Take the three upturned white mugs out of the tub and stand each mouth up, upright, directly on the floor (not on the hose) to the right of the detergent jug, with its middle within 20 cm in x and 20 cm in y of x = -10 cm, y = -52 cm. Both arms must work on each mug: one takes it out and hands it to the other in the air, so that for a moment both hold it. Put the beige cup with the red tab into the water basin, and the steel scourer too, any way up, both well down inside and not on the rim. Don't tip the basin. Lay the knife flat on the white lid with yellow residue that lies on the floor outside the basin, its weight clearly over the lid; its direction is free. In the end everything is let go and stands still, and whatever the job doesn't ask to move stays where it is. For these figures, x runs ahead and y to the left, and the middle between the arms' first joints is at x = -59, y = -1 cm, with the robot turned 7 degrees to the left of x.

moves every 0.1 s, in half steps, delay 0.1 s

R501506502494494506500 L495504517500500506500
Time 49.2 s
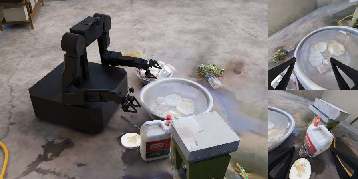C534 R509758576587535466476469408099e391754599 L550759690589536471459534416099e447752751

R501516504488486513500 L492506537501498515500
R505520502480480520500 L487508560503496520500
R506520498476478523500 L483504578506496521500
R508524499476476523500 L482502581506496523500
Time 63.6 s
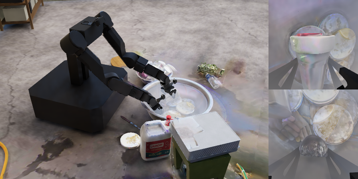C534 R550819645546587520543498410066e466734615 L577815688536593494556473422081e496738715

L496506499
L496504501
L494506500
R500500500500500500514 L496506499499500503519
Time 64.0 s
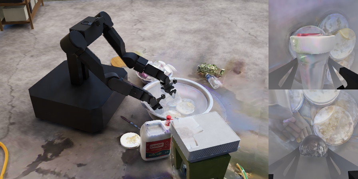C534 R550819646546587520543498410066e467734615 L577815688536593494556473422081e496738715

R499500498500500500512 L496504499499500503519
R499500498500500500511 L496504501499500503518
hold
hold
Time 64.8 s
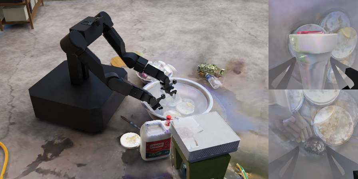C534 R550818646544588519544498410076e465735614 L576816688533594493558474423098e496739715

R484408491504496492500 L499402509500500489500
R481388488504492492500 L493388515501500491500
R490384484502478489500 L502398535505500490500
R486400484501466491500 L512412557509498488500
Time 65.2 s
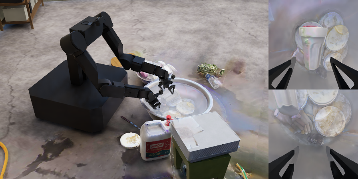C534 R543805644540589521550498413076e453743608 L571801688530595491560474424098e490743719

R478432474496464495494 L505438575510494492500
R479450471496464495494e497480433 L495458576509494497500
R477458476495464498493e503474437 L494468577510492499500
R480456473492462496500 L497466580510492499500
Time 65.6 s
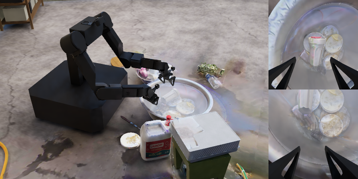C534 R537794641534589530571497429070e449742597 L572790700532595496563476426098e490743728

R474458480495462498495 L497468580510492499500
R466466482496464499500 L496470584512492498500
R455468486496464499495 L493476581513492500500
R449470489495464498500 L493478581513492500500
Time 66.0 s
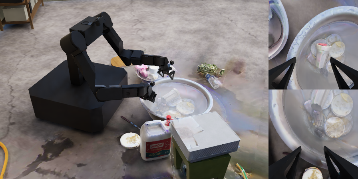C534 R529788639524591535587495452063e450738588 L571784714531595503568480430098e490741737

R441472496495464498495 L491482582513492500500
R435476498495466498500 L490484584513492502500
R433484503497466499495 L490488584513492502500
R427492503498466501500 L492490586513490502500
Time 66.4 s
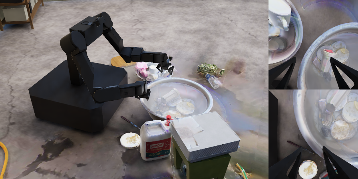C534 R518784638516592536597493476057e447736582 L570781728528595510573485433098e489738745

R430510500496464501500 L488492585511490502500
R435518498496462501500 L487494588511490502500
R450526490494462502500 L486494592514488503500
R459528487494462502500 L486492592512488504500
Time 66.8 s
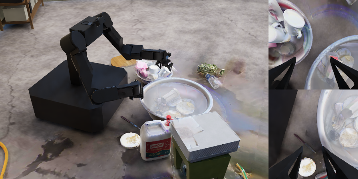C534 R505786638505593536600494503054e445734577 L568780742526595517577490437098e489736753

R470532481494464502500 L486492590511490502500
R481532477494466502500e543450472 L483498593512490504500
R487538475494466502500e559432468 L480498592510490505500
R486548456485460501500 L482494592508490506500
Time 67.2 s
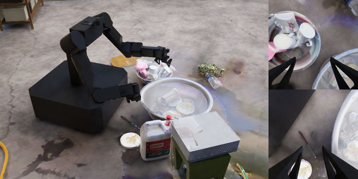C534 R498793638494593536595494530054e449730576 L567778756523594524581495442098e487733760

R482550466491464505500 L481492594510490503500
R481554471489462504500 L480494592508492504500
R483556470489462504500 L479494588508492506500
R487558475491462503500 L479492590508492506500
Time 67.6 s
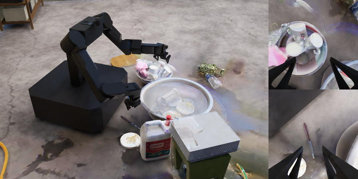C534 R495803632485595527583497555054e460720574 L565776771521594528584498446098e485730766

R487564488492468503500 L482496592508492504500
R485562493492476503500 L480500588508492504500
R491542493494488502500 L484504561506494504500
R495530498 L488512549506494504500
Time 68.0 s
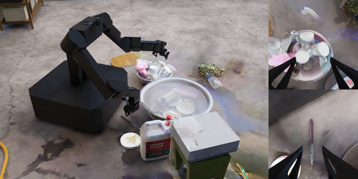C534 R492814630479596520570500572054e467717580 L563774785518593532586501449098e483727772

R496528501 L492520543503496503500e498492511
R494528506 L492522543e499492509
R488526508 L495512544507496502500
R492516507 L496510536504496501500
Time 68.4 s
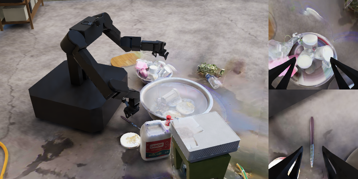C534 R492818629480596519569500572054e468718583 L562778791517593533587502450098e483726773

R497508503 L495514523
R497504503 L497514516
R497504503 L500514511
R498504505 L501514510
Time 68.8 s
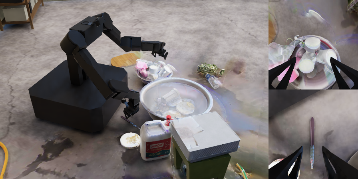C534 R492819629479596519569501572054e468719583 L561781795516592535587503451098e483726773

R498504505 L505512507
R497504503 L503508501
R497504503 L502506495
L502504493
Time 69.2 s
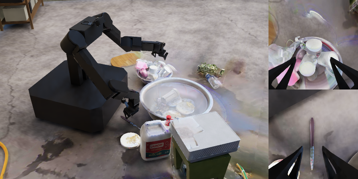C534 R491820630479596519569501572054e468719584 L561782797515592535587504452098e483726773

L502504493
L502502495
L502502495
L502502495
L503500497
hold
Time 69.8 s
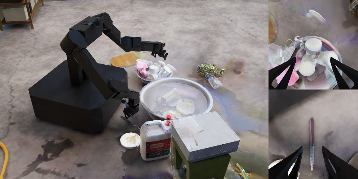C534 R491820630479596519569501572054e468719584 L561783796516592535587504451098e483727772

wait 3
R496504501
R494508502500498500500
R491512505
R491512505500496500500
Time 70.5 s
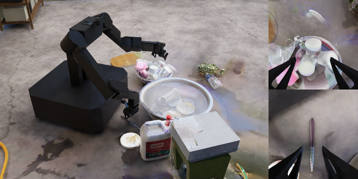C534 R491821630479596519569501573054e468720584 L562783796516592535587504451098e483727772

R492512503
R494512502
R494512502
R492514503498498501500
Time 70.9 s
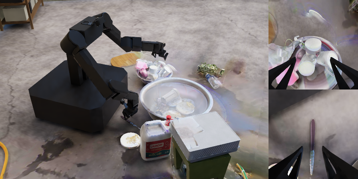C534 R489823631479596519568500574054e468721586 L562783796516592535587504451098e483727772

R492514503
R492514503
R494512502
R496514499
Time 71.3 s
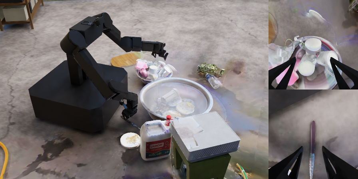C534 R488826632478596518567501574054e467723588 L562783796516592535587504451098e483727772

R496514501
R496514501
R496512501
R498510501
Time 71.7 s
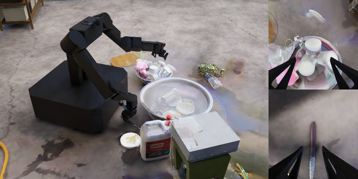C534 R487829633478596518567501574054e467724589 L562783796516592535587504451098e483727772

R499508498
R499508498
R499508498
R499508498
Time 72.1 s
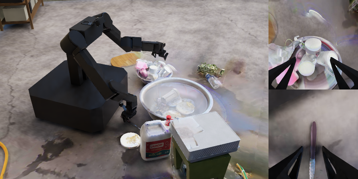C534 R487830633478596518567501574054e467725590 L562783796516592535587504451098e483727772

R501508497
R501508497
R499508498
R500500500
